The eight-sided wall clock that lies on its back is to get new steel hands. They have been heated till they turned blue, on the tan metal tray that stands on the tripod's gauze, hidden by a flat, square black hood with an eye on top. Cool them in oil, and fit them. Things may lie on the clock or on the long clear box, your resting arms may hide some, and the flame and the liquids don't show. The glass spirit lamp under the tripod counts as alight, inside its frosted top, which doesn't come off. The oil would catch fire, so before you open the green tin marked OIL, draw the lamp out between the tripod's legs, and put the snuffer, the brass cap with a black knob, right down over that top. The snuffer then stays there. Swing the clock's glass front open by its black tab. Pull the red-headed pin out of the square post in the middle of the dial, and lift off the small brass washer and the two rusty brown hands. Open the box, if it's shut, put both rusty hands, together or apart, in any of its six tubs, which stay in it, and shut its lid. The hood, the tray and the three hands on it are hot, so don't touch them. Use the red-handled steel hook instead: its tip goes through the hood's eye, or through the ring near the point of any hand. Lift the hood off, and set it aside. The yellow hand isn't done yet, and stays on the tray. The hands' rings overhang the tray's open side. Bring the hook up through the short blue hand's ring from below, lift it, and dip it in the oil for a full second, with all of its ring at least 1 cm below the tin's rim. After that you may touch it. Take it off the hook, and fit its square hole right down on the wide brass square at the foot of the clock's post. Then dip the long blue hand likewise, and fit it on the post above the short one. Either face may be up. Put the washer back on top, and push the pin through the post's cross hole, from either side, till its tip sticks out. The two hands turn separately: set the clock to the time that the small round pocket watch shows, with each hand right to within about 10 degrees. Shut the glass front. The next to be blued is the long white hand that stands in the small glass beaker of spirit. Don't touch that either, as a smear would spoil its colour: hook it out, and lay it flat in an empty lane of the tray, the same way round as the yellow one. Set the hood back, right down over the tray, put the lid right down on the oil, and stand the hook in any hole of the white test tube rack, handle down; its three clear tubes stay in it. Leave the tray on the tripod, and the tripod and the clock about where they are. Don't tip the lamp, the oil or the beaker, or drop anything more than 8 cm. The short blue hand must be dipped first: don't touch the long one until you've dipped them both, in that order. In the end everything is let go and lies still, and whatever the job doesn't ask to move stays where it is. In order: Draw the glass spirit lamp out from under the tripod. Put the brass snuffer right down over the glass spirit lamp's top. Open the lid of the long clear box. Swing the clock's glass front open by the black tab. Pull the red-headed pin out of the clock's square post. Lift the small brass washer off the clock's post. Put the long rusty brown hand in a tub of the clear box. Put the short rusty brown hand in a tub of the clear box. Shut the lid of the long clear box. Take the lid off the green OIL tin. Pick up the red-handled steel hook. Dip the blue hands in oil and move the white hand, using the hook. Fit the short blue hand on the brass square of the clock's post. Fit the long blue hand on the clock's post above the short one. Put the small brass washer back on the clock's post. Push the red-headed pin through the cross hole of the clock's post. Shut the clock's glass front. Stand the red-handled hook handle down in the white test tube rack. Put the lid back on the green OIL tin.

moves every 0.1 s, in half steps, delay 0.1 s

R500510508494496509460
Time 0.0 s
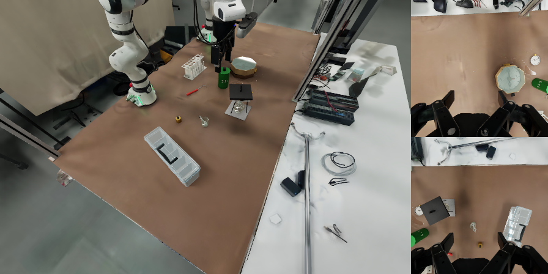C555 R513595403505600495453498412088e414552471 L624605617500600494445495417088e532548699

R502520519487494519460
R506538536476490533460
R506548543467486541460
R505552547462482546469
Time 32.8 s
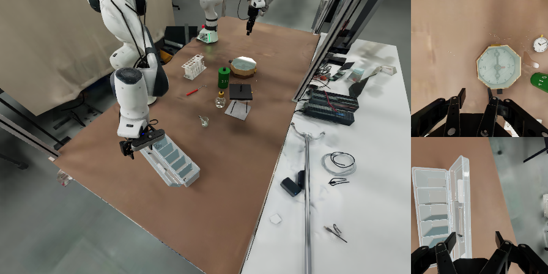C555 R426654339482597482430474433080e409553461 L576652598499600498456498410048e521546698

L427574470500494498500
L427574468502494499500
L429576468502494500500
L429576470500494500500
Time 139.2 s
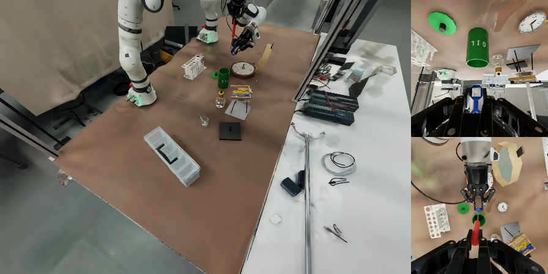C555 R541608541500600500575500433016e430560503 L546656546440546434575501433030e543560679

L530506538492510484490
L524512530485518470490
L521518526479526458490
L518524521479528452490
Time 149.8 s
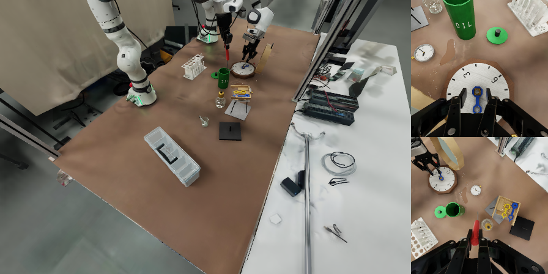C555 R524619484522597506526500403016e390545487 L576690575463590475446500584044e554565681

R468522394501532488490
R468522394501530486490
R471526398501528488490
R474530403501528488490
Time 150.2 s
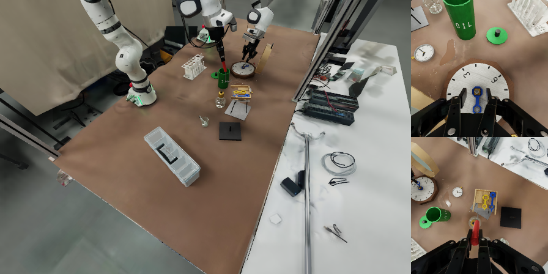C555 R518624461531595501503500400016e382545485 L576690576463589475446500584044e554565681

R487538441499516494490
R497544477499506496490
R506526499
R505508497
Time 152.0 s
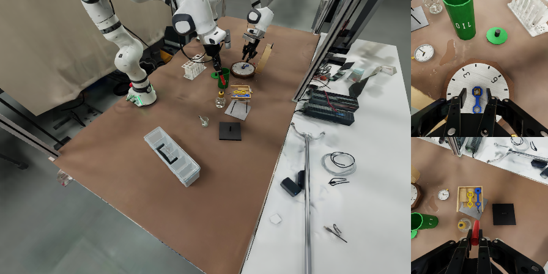C555 R517637453534594498495500400016e383545485 L576690576463589475446500584044e554565681

R502530500
R502528500
R502518499
R502506500
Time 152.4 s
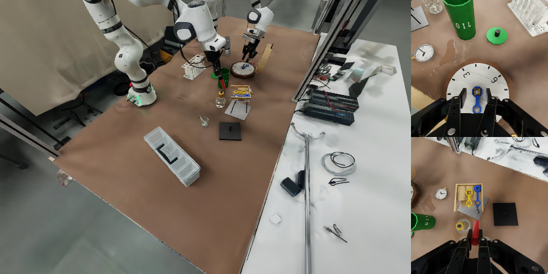C555 R517642452534594498495500400016e386545484 L576690576463589475446500584044e554565681

R512498501
R525498500
R533502498
R536502496
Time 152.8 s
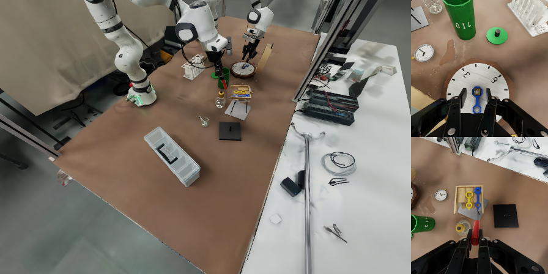C555 R521642452535594498495500400016e389545484 L576690576463589475446500584044e554565681

R532500497
R529498499
R516502500
R506502499
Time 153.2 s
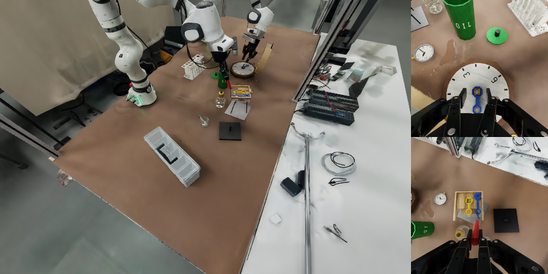C555 R527642452535594498495500400016e394545484 L576690576463589475446500584044e554565681

hold
hold
R498490500
R498480500
R498474500
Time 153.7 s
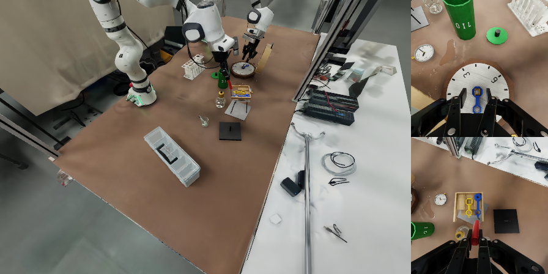C555 R527640452535594498495500400016e394545484 L576690576463589475446500584044e554565681

R500478500
R500480498
R500478498
R502468499499500504490
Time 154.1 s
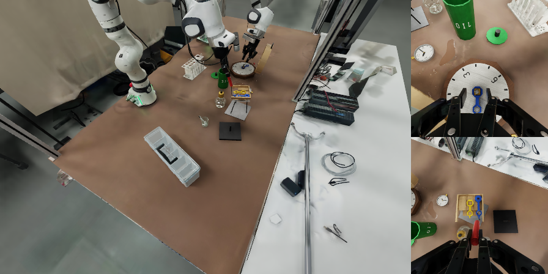C555 R527635452535594498495500400016e393545484 L576690576463589475446500584044e554565681

R504462499
R515458497501502506490
R522460495
R534460494498500508490
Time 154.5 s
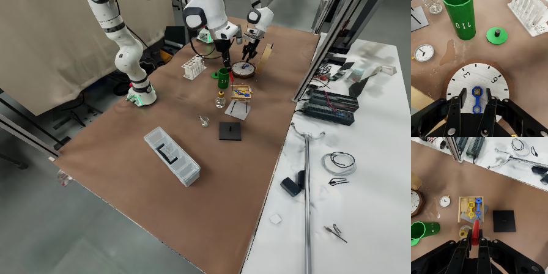C555 R529627452532595499495501400016e395545484 L576690576463589475446500584044e554565681

R540458495498500508490
R548460495500502510490
R553464494500502508490
R554472497500500508490
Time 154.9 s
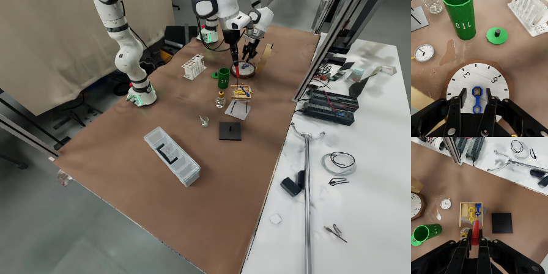C555 R539618451527596498495500400016e404547484 L576690576463589475446500584044e554565681

R554478497500500508490
R546486497501500506490
R542492496501502504490
R532490495501502504490
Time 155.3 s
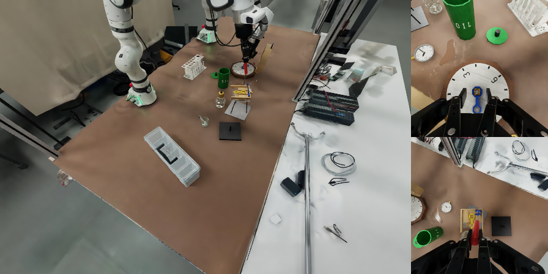C555 R548615451523597499495500400016e416551483 L576690576463589475446500584044e554565681

R530484497
R518464502501500504490
R505448503
R491446531499490504490
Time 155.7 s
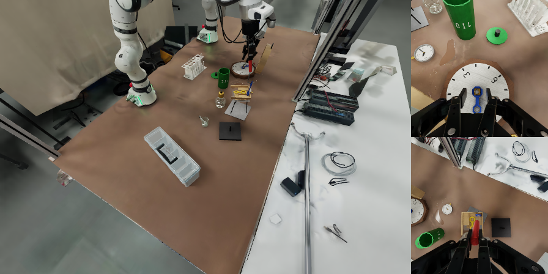C555 R552608451520598499496500400016e422554483 L576690576463589475446500584044e554565681

R484460556499482504490
R479476579501476506490
R477476579499476506490
R475480578499474506490
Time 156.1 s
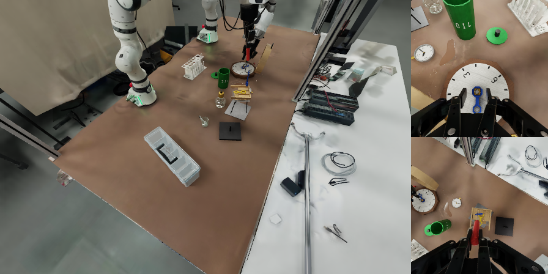C555 R548601466516599503513501401016e420553485 L576690576463589475446500584044e554565681

R476486581497474505490
R474496580498474508490
R474498580496474507490
R476500583496474507490
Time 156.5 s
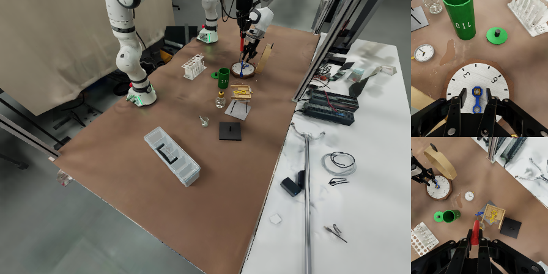C555 R542599484511599505533501406016e417552488 L576690576463589475446500584044e554565681

R476502583497474505490
R476506581497474505490
R475510578495474505490
R476514581495474505490
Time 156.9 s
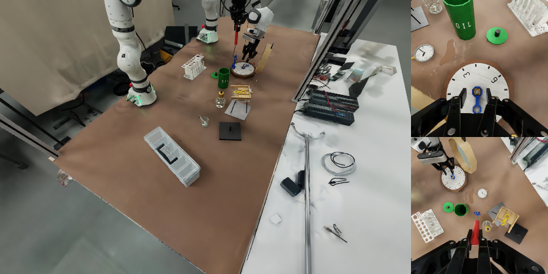C555 R537600503506600504552501415016e416551491 L576690576463589475446500584044e554565681

R476518581495474505490
R477524577495476505490
R478528575495476505490
R482540566495478503490
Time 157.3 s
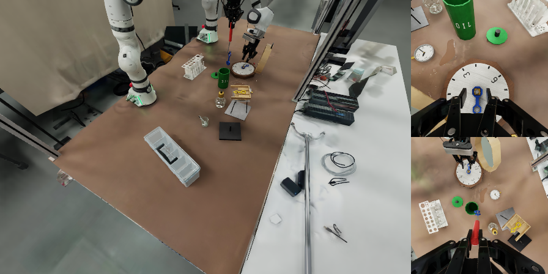C555 R532605521501600502568501427016e415551495 L576690576463589475446500584044e554565681

R487548554495482503490
R495548530498490501490
R501542513
R505522497
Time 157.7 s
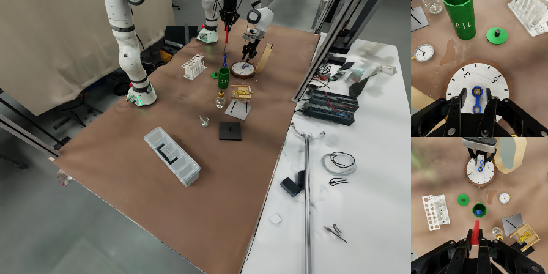C555 R530614529499600500574501433016e415551497 L576690576463589475446500584044e554565681

R500508498
R500496500
hold
hold
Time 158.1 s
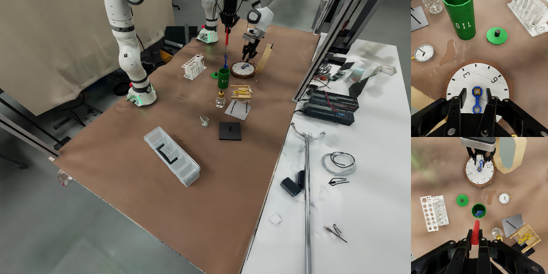C555 R530615529499600501574501433016e415551496 L576690576463589475446500584044e554565681

hold
hold
hold
hold
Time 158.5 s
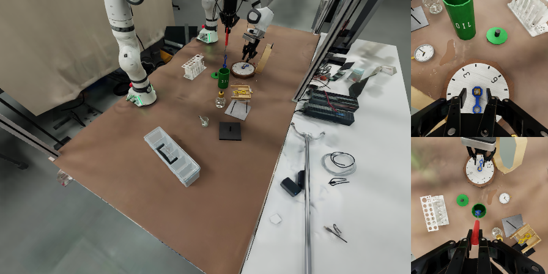C555 R530615529499600500574501433016e415551496 L576690576463589475446500584044e554565681

hold
hold
hold
hold
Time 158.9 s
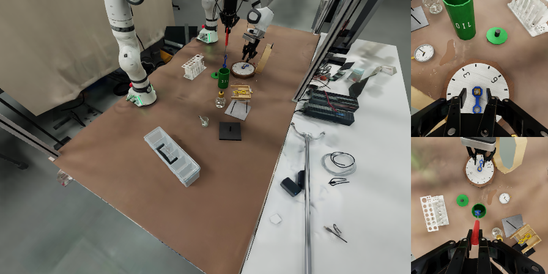C555 R530615529499600500574501433016e415551496 L576690576463589475446500584044e554565681

hold
hold
hold
hold
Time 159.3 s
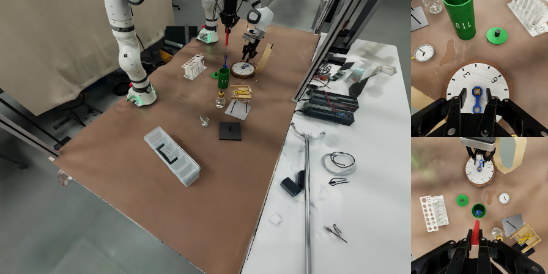C555 R530615529499600500574501433016e415551496 L576690576463589475446500584044e554565681

hold
hold
hold
hold
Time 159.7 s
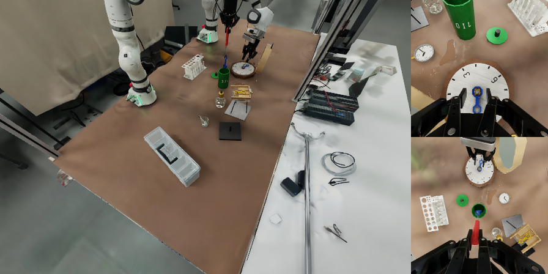C555 R530615529499600500574501433016e415551496 L576690576463589475446500584044e554565681

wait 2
R500516498
R500532498
R500552498
R500558500
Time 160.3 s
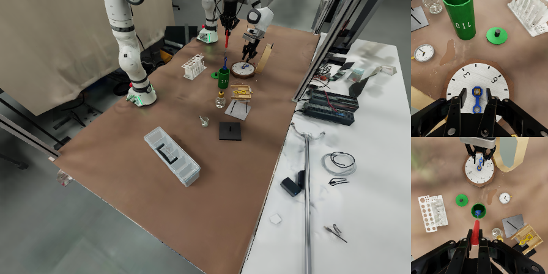C555 R530621528499600500574501432016e415551496 L576690576463589475446500584044e554565681

R498562500
R498564500
R500564500
R500564500
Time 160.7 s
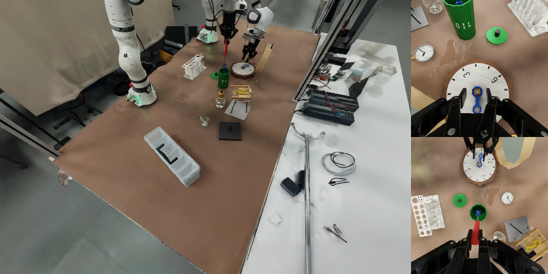C555 R530634528499600500574501432016e416551497 L576690576463589475446500584044e554565681

R500564500
R499564498
R500552498
R500542500
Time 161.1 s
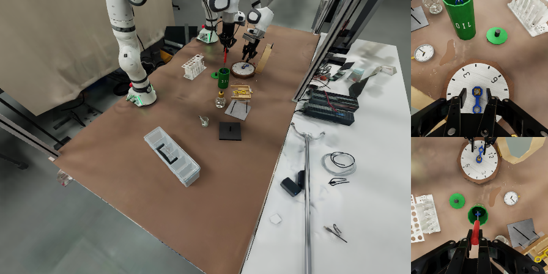C555 R530647528499600500574501432016e417552497 L576690576463589475446500584044e554565681

R500518500
R498506500
hold
hold
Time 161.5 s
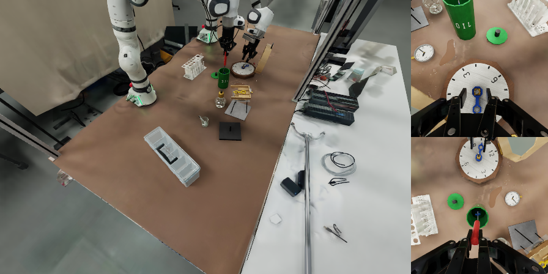C555 R530650529500600500574501433016e418552497 L576690576463589475446500584044e554565681

hold
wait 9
R500474500
R500446500
R500422500 L492492492496498509500
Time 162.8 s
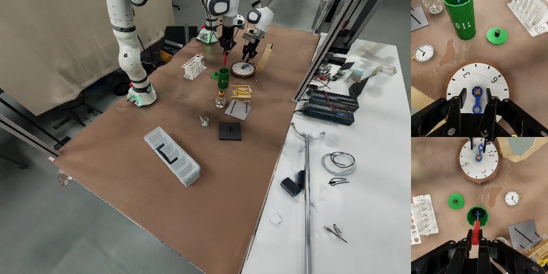C555 R530645528500600500574500433016e417552497 L576690576463589475446500584044e554566682

R498422501 L483484484489496518500
R500426502 L472472471478494532500
R501424502 L464466462472490539500
R501422502 L457458455467488543500
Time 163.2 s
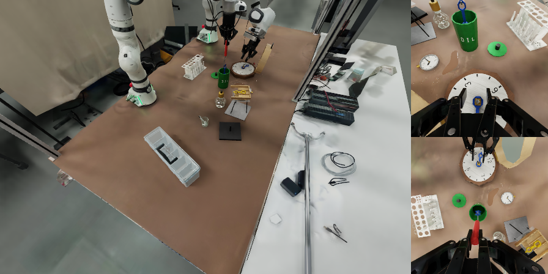C555 R530628528500600500574500432016e415551496 L570684571447576462441500581044e559568684

R500422502 L454454454464488545500
R506432510 L454452452462488546500
R512440517 L456456454462488544500
R526466529 L457456455461486542500
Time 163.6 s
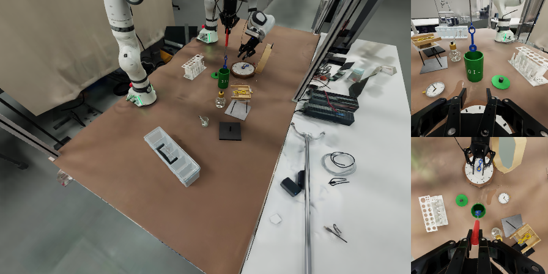C555 R530613529500600500574500433016e417552497 L561674561432543441434499575044e569576690

R535482535 L457456455461486540500
R538490538 L463462464467488535500
R536484538 L470468470471492528500
R533482533 L481476477479494518500
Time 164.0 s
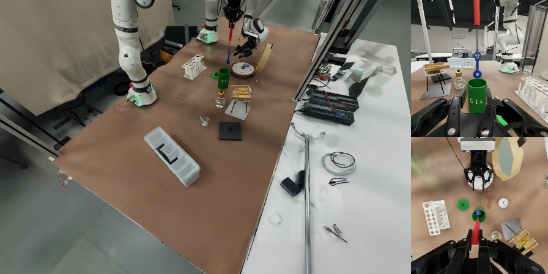C555 R537609537500600501574501433016e425556500 L552666554430509429429500570044e578587693

R532484530 L488482483487494513500
R519494517 L496490491494496507500
R507498506 L499496498
hold
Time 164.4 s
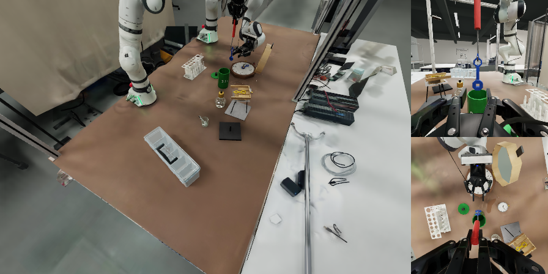C555 R541608541499600500574501433016e431561503 L551664551432500427427499568044e581592694

hold
hold
hold
hold
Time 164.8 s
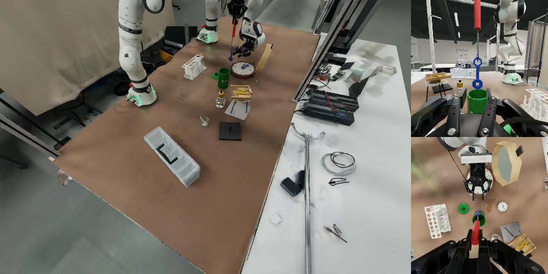C555 R541608541499600500574501433016e431561503 L551664551432500427427499568044e581592694

hold
hold
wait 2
L484502482502500499500
L465502465503500497500
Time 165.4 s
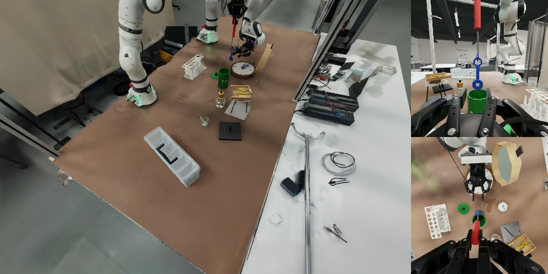C555 R541608541499600500574501433016e431561503 L550664551432500427427499568044e581592693

L454504452
L460502451
L479502468
L490500481
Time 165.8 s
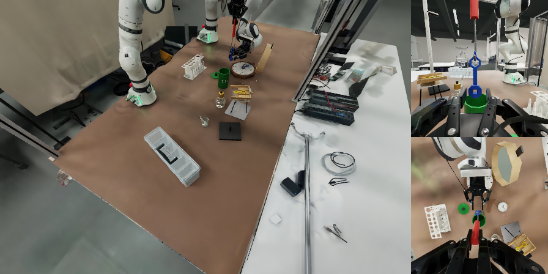C555 R541608541499600500574501433016e431561503 L541665542432502427427500568044e580593688

L498498491
L499498494
L501500496
hold
